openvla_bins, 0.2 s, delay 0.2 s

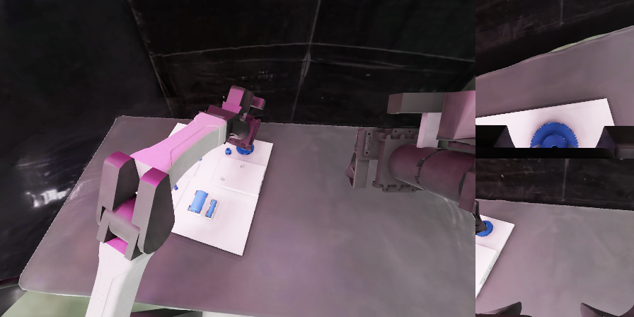R 261 31 397, 4 -20 98, 100 0 -4, 74. L 21 -46 680, 30 -2 95, 90 35 -28, 29. Camera 566, -3 -57 -82

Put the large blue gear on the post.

128 128 128 128 128 128 255 118 119 117 134 127 122 0
